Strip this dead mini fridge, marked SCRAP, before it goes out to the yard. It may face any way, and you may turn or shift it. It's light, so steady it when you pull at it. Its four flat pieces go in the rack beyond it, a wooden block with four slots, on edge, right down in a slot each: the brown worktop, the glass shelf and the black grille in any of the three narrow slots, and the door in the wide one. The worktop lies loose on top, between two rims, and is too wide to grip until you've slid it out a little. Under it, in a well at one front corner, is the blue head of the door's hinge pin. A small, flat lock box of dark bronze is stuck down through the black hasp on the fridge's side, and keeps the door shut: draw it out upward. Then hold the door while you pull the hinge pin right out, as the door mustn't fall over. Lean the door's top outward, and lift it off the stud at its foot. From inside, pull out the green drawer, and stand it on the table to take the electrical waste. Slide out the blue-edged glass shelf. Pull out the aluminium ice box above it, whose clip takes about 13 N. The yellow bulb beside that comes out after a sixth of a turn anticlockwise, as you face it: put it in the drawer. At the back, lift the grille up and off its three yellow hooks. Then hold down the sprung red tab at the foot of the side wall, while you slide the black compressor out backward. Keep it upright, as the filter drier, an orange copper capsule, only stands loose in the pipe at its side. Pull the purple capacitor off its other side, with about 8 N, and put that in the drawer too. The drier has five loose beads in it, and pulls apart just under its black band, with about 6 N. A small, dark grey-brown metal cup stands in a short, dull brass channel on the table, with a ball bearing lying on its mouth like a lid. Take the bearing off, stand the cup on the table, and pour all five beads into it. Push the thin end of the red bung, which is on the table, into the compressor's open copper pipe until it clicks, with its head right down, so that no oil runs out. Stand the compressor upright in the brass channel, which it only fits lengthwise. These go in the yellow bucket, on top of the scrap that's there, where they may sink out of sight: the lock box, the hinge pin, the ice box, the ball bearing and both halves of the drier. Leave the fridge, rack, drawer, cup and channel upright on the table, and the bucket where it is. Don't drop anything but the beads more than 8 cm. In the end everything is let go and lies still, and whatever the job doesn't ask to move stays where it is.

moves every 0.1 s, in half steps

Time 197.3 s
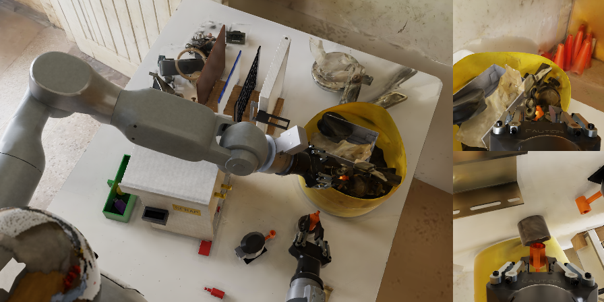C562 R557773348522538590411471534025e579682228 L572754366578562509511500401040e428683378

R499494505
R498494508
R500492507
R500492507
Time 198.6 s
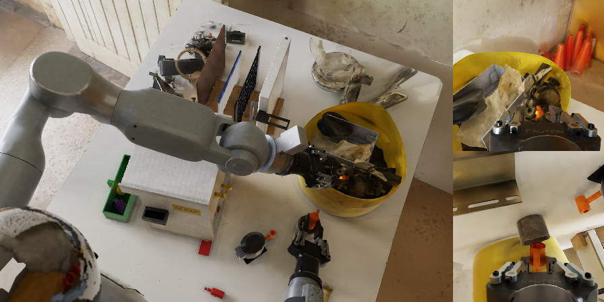C562 R556773348522538590410471534025e579682228 L572754366578562509511500401040e428682378

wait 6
L491472500
L483442498
Re495514480 L483428498
Re495518475 L466452480498494504500
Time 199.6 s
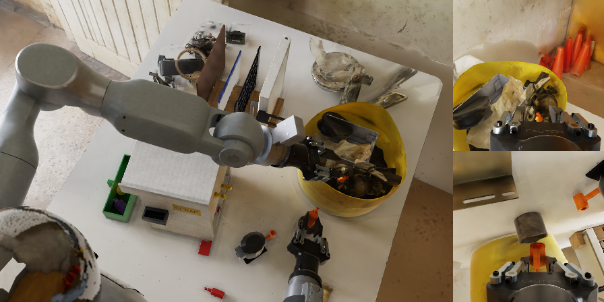C562 R556772349522537590410472534025e579683227 L568744366577562510513500401040e424677379

R504504495 L447474468496488509500
R501504497 L462484466497494506500e487464498
R501504497 L465500463497492506460e498464497
R501504497 L452516461495486512460
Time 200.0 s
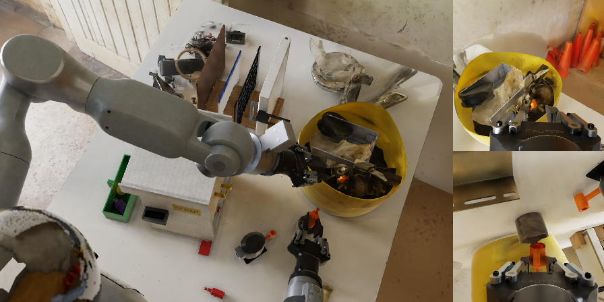C562 R556772349522537590410471534025e579684225 L559742360572567515522499402018e422672379

R501504497e498508488 L449522444495488515472
R501504497e497508486 L455514445495486512492
R502504496 L456514442495484512500
R503502498 L457516444495486512500
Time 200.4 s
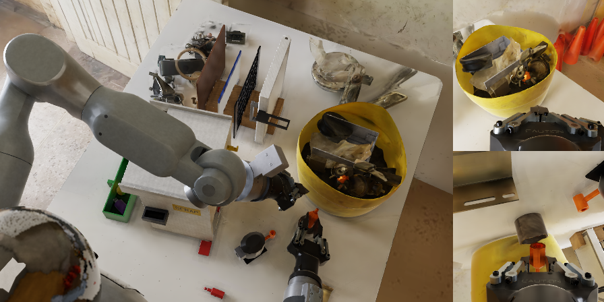C562 R556772349522537590410471534025e579685224 L548746351563575521534498406000e424670378

R503502498 L457516444495488512500
L452520449494486513500
L455520450495486512500
L452524456495486512500
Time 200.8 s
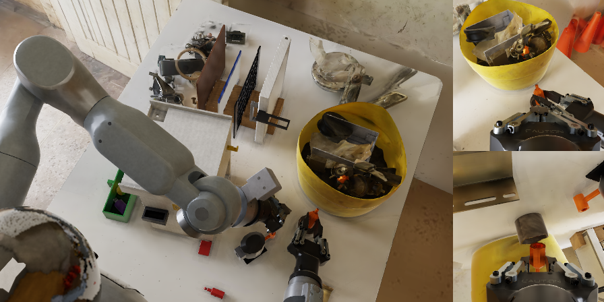C562 R556772349522537590410471534025e578685224 L538750341553581525545498411000e429670377

L447530459495488512500
L448530465496490509500
R501474495497498499490 L445536472496490509500
R503444489495498499490 L440540479496490509500
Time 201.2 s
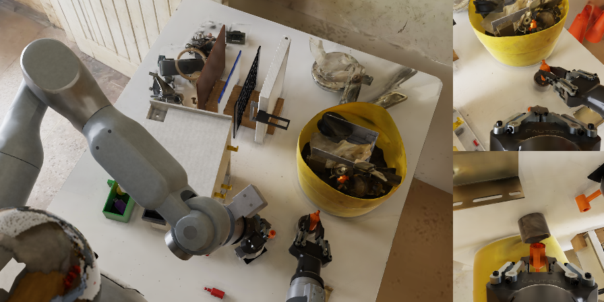C562 R557770347522540589410473534025e577684219 L527756336545585528553499415000e431671376

R501424495 L440540484496492509500
R503424494490496499490 L465524490497496506500
R510428485479494496490 L488510495
R511428496487496494490 Le502488496
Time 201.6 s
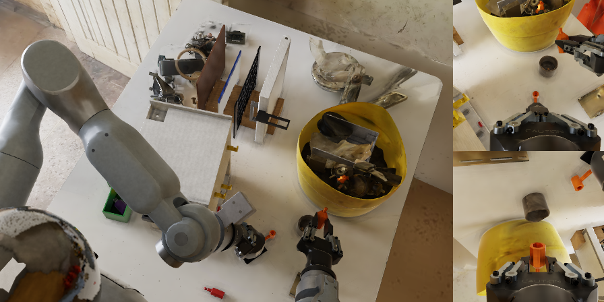C562 R559758344520550584409478535025e571683204 L521760334542587527555500416000e430673377

R517436513485494495490 Le502488496
R524438526475492493490
R527444526486496492490
R526456541489496493490
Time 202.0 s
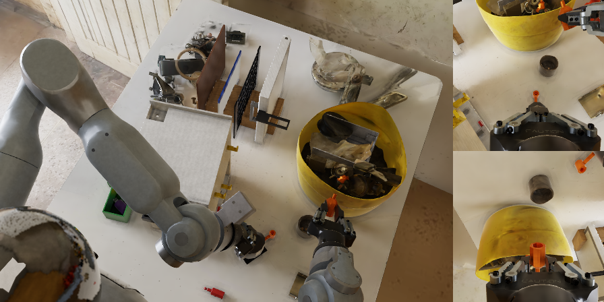C562 R562749347519561577407486533025e571682205 L521760334541587527555500417000e430671377

R530474548478494494490
R535462554484494493490
R541476552484496493490
R543492556480496493490
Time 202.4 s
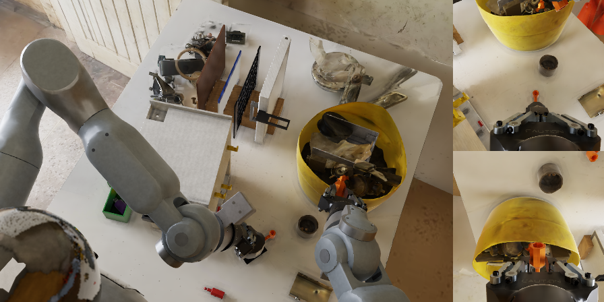C562 R568746357517571568405494530025e577677219 L521760334541587527555500417000e430671377

R544490558482496492490
R535510537488498495490
R523528519494500497490
R513540506
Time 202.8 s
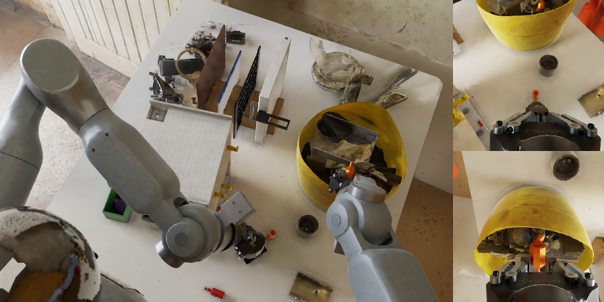C562 R574748364519575563404499529025e579672231 L521760334541587527555500417000e430671377

R504530502
R501526497e500486512
R499526498e500484512
R502524496
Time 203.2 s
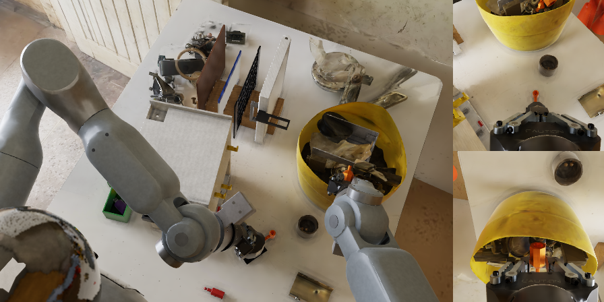C562 R574752364518576562404499529025e579671233 L521760334541587527555500417000e430671377

R502518499
R501520497
R498522497
R500524496
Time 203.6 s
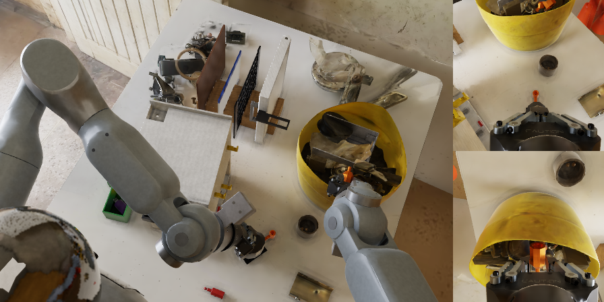C562 R574755364519576563404499529025e579671233 L521760334541587527555500417000e430671377

R500522496
R500516496496500500516
R498508497497500499516
R501504497500500500513
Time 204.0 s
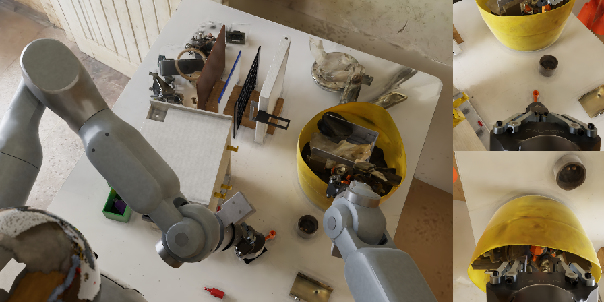C562 R574756364519576562404500529038e579671234 L521760334541587527555500417000e430671377

R499504498
R500506496
R500506496
R498506497
R498506497
R498506497
R498506497
R498506497
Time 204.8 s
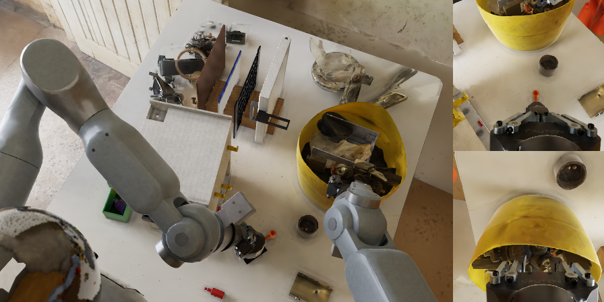C562 R574756364518576562404499529039e579671234 L521760334541587527555500417000e430671377

R499506498
hold
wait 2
R496454489
R493406479
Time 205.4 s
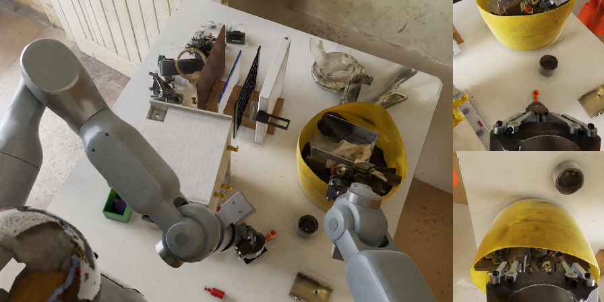C562 R574753361518578560404499529039e579671232 L521760334541587527555500417000e430671377

R479408475500508507500
R464444465495518515500
R454482455490522519494
R451494459491524521494
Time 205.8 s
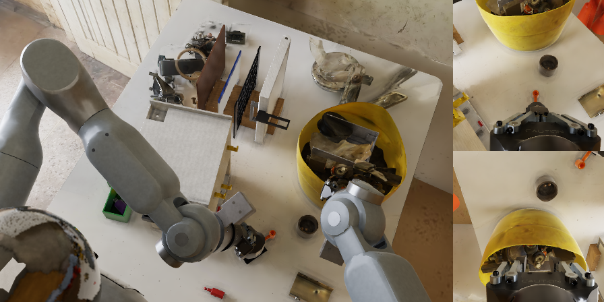C562 R566745352516583553410490543037e578669227 L521760334541587527555500417000e430671377

R451506459492526523500e495482496
R452506461492526523500e496482498
R456514456488524523500
R456514459488524523500
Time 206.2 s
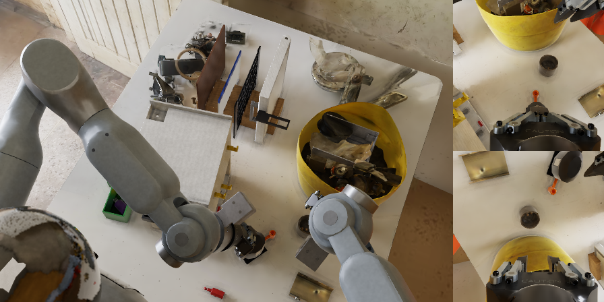C562 R556748343510590543424479561034e577667227 L521760334541587527555500417000e430671377

R457516460488526523500
R455516461488526523500
R457518465488526523500
R457518465488526523500
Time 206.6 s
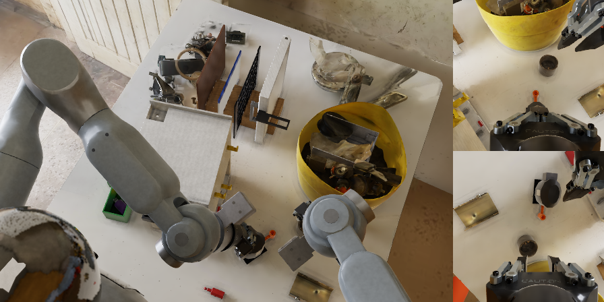C562 R546752335501594534443473577034e578667227 L521760334541587527555500417000e430671377

R458522462489526525500
R458524462489526525500
R458526462488526523500
R456526463488526523500
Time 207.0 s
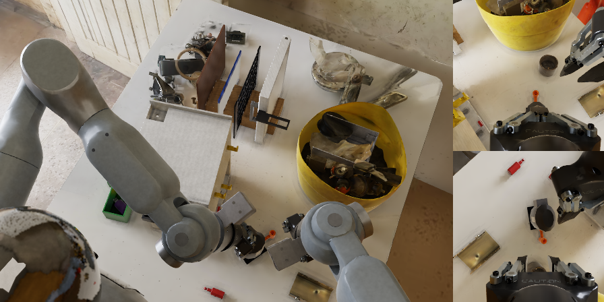C562 R537756328490596527465471589034e578668226 L521760334541587527555500417000e430671377

R456528463487526526500
R457528465487526526500
R457528465487526526500
R454528464489526525500
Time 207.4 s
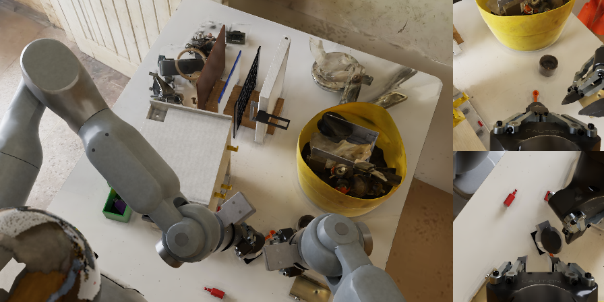C562 R528762321476595522488475596034e577672223 L521760334541587527555500417000e430671377

R454530464489526525500
R451532463487526526500
R453532462487528526500
R451532463487528526500
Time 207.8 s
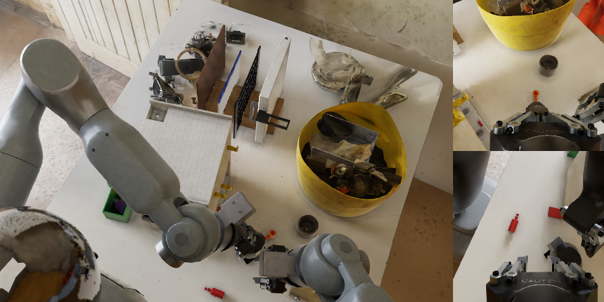C562 R518768314463591520512483598034e576676218 L521760334541587527555500417000e430671377

R454530464488524523500
R462528469489520520500
R467522475491516517500
R482512485495508507500
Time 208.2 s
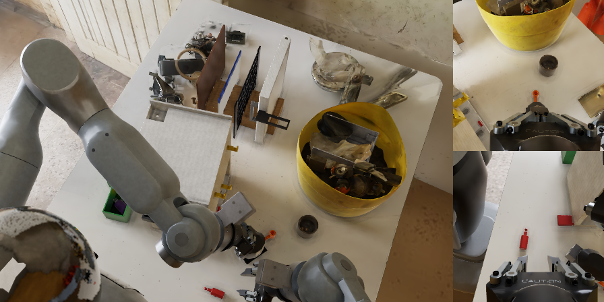C562 R511773309454587519527493596034e575678214 L521760334541587527555500417000e430671377

R484508488497506506500
R482510489496508509500
R482512485496508509500
R487508489497508506500
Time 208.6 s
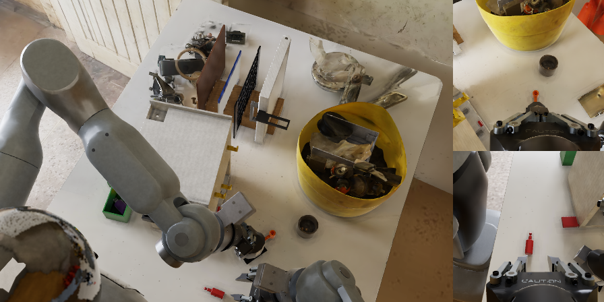C562 R508775307451585520532496595034e575679213 L521760334541587527555500417000e430671377

R487506489497506506500
R488508491497506506500
R488508491497506506500
R488506491498506504500
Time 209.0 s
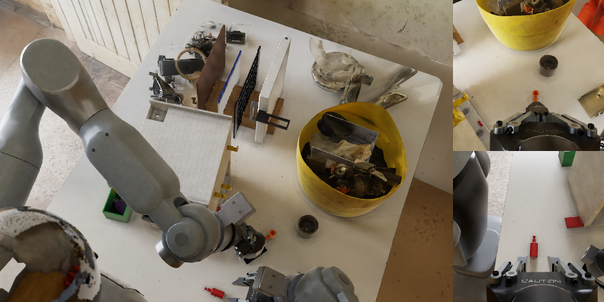C562 R506776305449583520536499593034e574680212 L521760334541587527555500417000e430671377

R493504495
R494500497
hold
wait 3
R486526503
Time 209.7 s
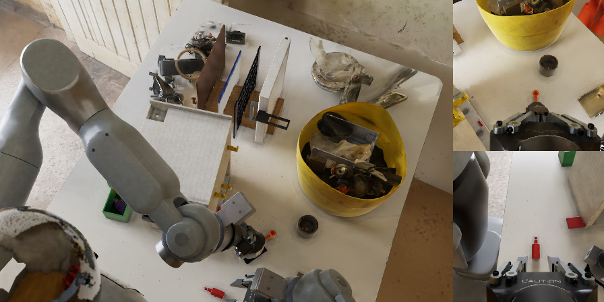C562 R504777305449583521538499593034e575680212 L521760334541587527555500417000e430671377

R473552506
R474548499
R479538500
R481534506
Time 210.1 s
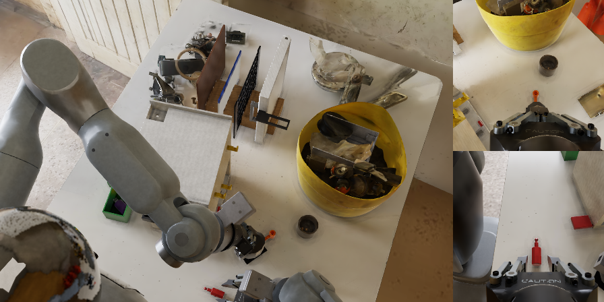C562 R499786306449583521538499593034e578679221 L521760334541587527555500417000e430671377

R487522501
R496508498498500501466
R500502500501500502466
R501502502500500500478
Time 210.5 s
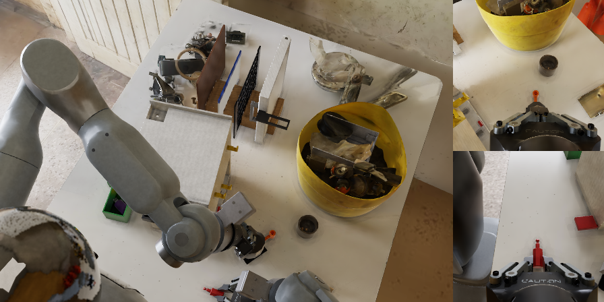C562 R498788306448583521537500593016e578679224 L521760334541587527555500417000e430671377

R503502501500500500485
R503502501500500500485
R503502501500500500485
R503484501
R504466500
R501454506
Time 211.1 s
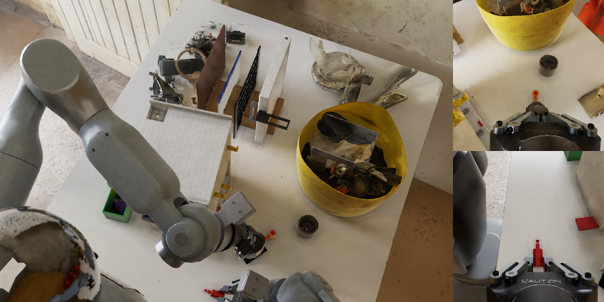C562 R498784305448583520538502593016e578679222 L521760334541587527555500417000e430671377

R501450511
R500468509
R502486508
R501496506
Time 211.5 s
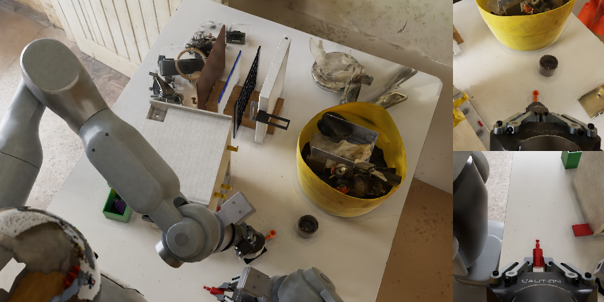C562 R498780306448583520538501593016e577679219 L521760334541587527555500417000e430671377

R501496506
R501496506
R503496505
R503496505
R501496506
R501496506
R501496506
R501496506
R501496506
R502496503
R502498503
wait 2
R505498501509488492490
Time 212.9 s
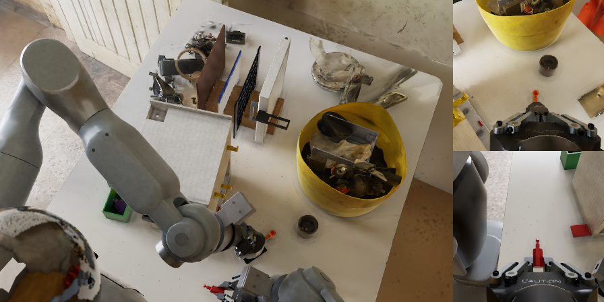C562 R499779306449583521536499593016e577679218 L521760334541587527555500417000e430671377

R511496503518478483490
R510490501521474481490
R510488501521472484490
R513488502521474484490
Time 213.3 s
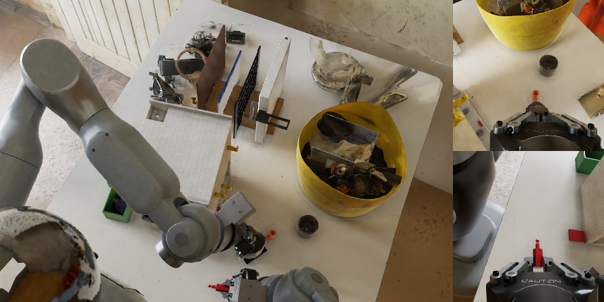C562 R502778308456586525516480597016e576679216 L521760334541587527555500417000e430671377

R515488503521474484490
R514486501521474484490
R518486503520474482490
R517484506520474482490
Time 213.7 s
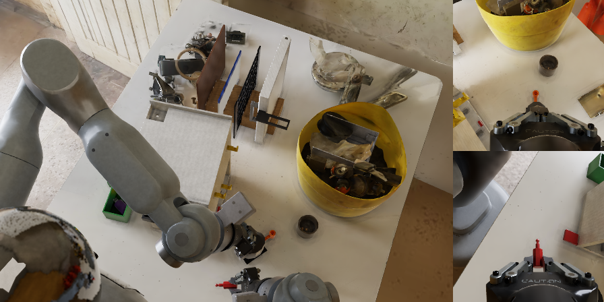C562 R506775309463588531493464593016e574680210 L521760334541587527555500417000e430671377

R519482510521474484490
R521480513521474484490
R525480516521474481490
R526478517521474481490
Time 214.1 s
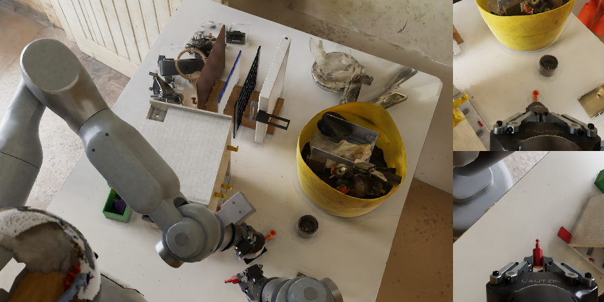C562 R511771312468587537469453583016e571682205 L521760334541587527555500417000e430671377

R526478517522474483490
R527478519522474483490
R527478519522474483490
R528478521522474483490
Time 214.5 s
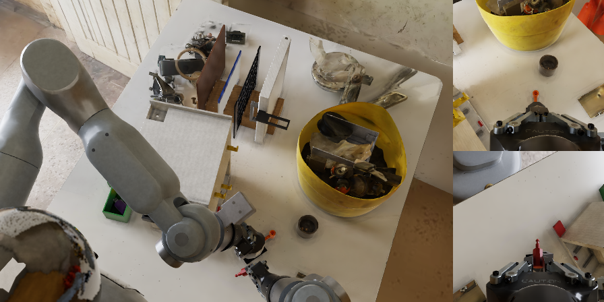C562 R517767315470584545447446565016e568685199 L521760334541587527555500417000e430671377

R528478521521476481490
R530480524521476481490
R527480524521474484490
R529482523521476484490
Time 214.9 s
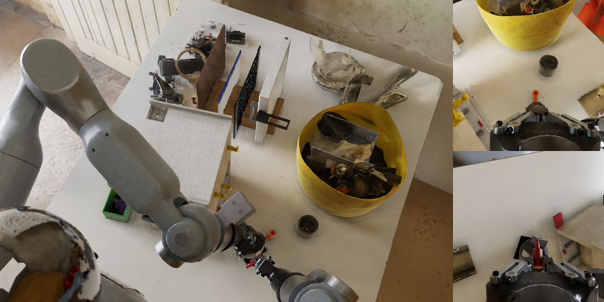C562 R522763320472580552428446544016e566687195 L521760334541587527555500417000e430671377

R530484524521476481490
R527486524521476481490
R526486525522476483490
R525490523521476484490
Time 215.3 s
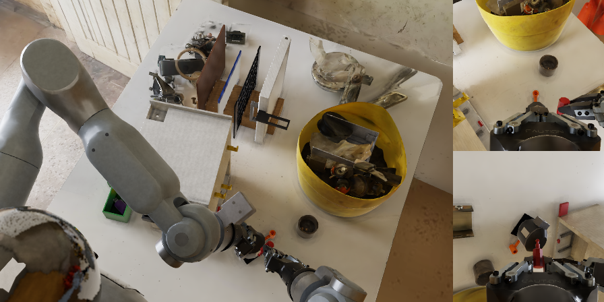C562 R527759326472574561414452519016e564689193 L521760334541587527555500417000e430671377

R523496519518476483490
R519500521518476483490
R516502521518474483490
R516506521520474482490
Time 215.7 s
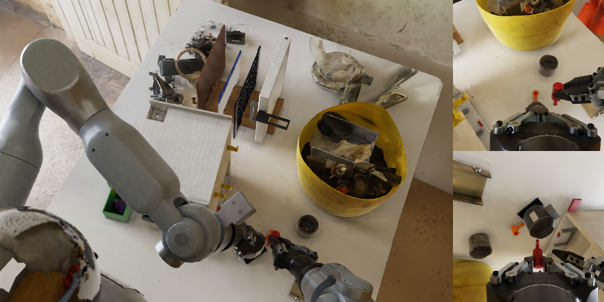C562 R531757332469568566407464494016e565688194 L521760334541587527555500417000e430672377

R515510522521476484490
R508516518519476485490 L498524497
R508518518516474484490 L495550491500502500500
R505524518516474484490 L492550491
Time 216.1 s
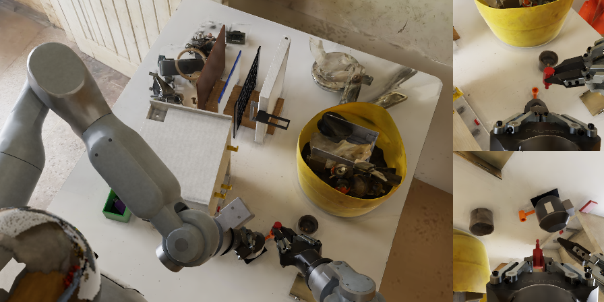C562 R532758337464562570407479471016e567686198 L521766333542587527555500416000e431674377

R506526519518476483490 L496532498
R500534516518476483490 L500518500
R496536516518474483490 L500516500
R497542506508484491490 L499510498
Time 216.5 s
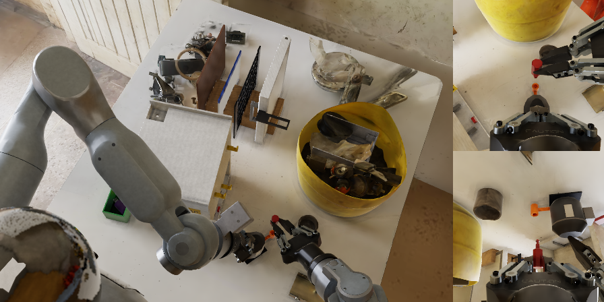C562 R531762342459556572412496452016e572682205 L521770333542587527554500416000e432676377

R502540499500496496490 L499508498
R501534495499498498490 L499506498
R500526496 L499508498
R501528495499500498490 L497508499
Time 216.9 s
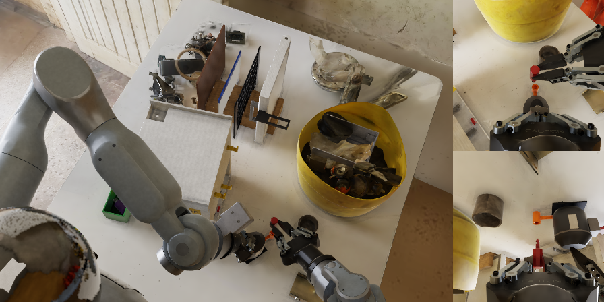C562 R532767343458555572413498451016e574681209 L521770333542586527554500416000e432676377

R501526497 L496510498
R500524496499498498490 L495510499
R500522496 L495512499
R501520495 L495512499
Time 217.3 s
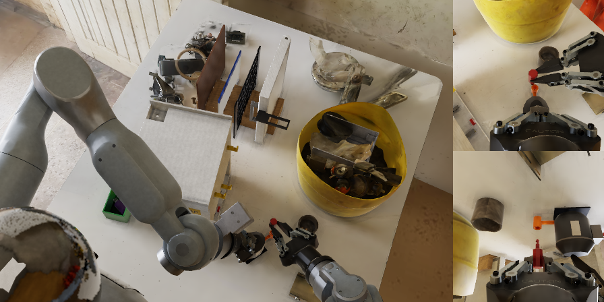C562 R531769343458555572414500450016e575680212 L521770333543586527554500416000e432677377

R501514495 L495512499
R501510495 L495512499
R501508495 L492512498
R500508496 L492512498
R500508496 L492512498
R500508496 L492512498
R500508496 L492512498
R501508495 L492512498
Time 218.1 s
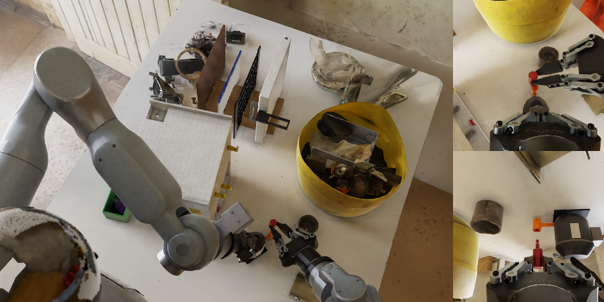C562 R531770343458556572414500450016e575680212 L522770333543586527554500416000e432677377

R501506497 L492512498
R501504497 L492512498
R501504497 L492512498
L492512498
L492512498
L492512498
L492512498
L492512498
L492512498
L492512498
R505506497 L492512498
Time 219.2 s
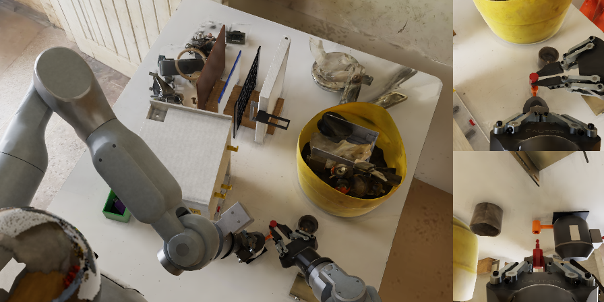C562 R531771342458556572413500450016e575680213 L522770333543586527554500416000e432677377

R509514495 L492512498
R506520494 L492512498
R501524497 L492512498
R498522501 L492512498
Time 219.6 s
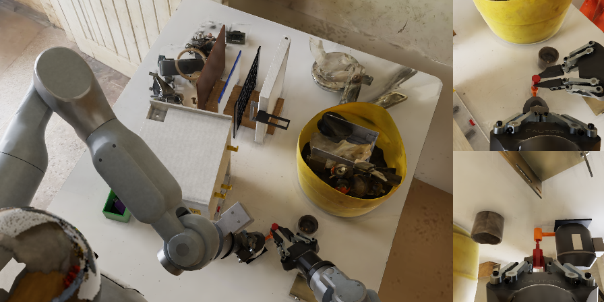C562 R532775342458556572413500450016e575680214 L522770333543586527554500416000e432677377

R500522500 L492512498
R500514500 L492512498
R500512500 L492512498
R500512500 L492512498
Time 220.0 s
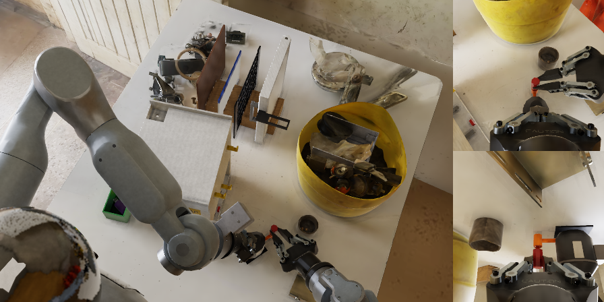C562 R532778342458556572413500450016e576680217 L522770334543586527554500416000e432677377

R500512500 L492512498
R501516497 L492512498
R501522497 L491512496
R500520496 L491512496
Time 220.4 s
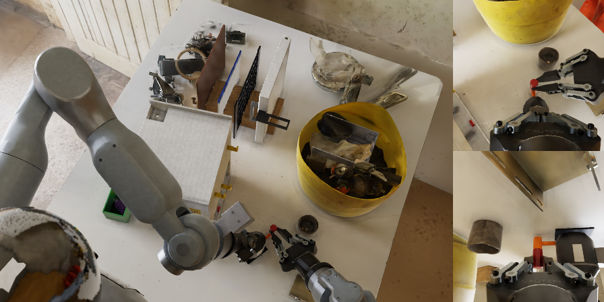C562 R532779343458555572414500450016e577679219 L522770334543586527554500416000e432677377

R501516495 L489512497
R503516494 L489512497
R502516492 L491512496
R504516491 L491512496
R504514491 L489512497
R504514491 L489512497
R504516491 L489512497
R504516491 L491512496
R504514491 L491512496
R504514491 L489512497
R504516491 L489512497
R504516491 L489512497
R504514491 L489512497
R504514491 L489512497
R504516491 L491512496
R501510495497500499490 L491480496501500502500
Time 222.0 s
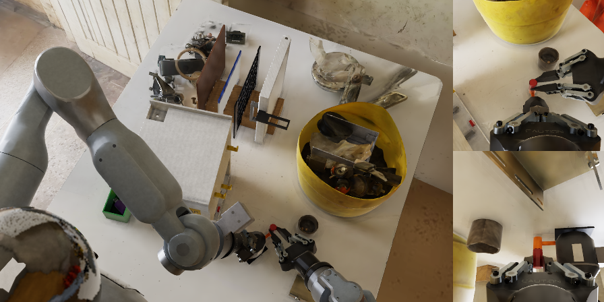C562 R532779343458554573414500450016e577679220 L521769334542586528555500416000e432676376

R501504497 L493450495502500499500
R497500499500500500490 L501430495
R496498500500500500517 L503430494505500493500
R497500499500500500517 L507428492508500486500
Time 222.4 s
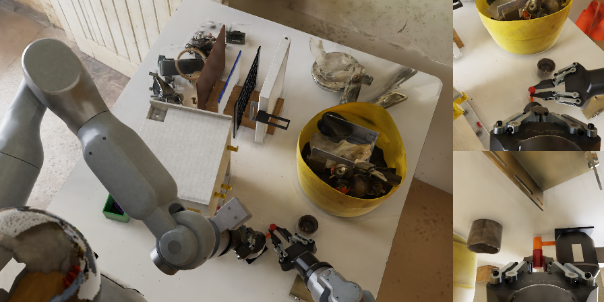C562 R532779343458555573414500450022e577679220 L521756333546584530555500417000e431669376

R499502498500500500514 L506430487510502485500e500444488
L507430489510502485500e503436485
L508430486510502485500
L506432487508502486500
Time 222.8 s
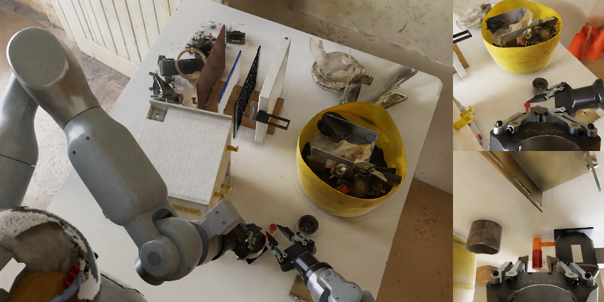C562 R532779343458554573414500450032e577680218 L523742330554576535555500416000e431659373

R509480479 L504460491505502493500
R517460458501498502500 L501488497e500468488
R516454463504500502500 Le500470488
R497468467510498506540
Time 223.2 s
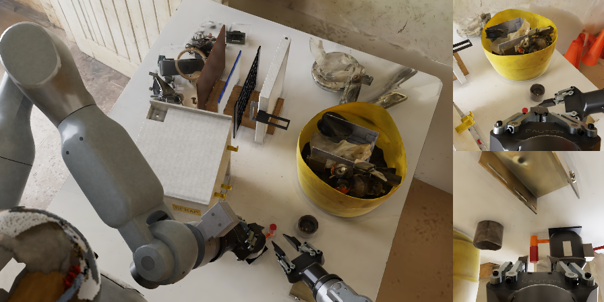C562 R534774335456553573414500449037e571682205 L524738330556574536554500416000e431654372

R481476467517494509540
R484490472511496507532
R483498478506498506514
R479496484507498505505
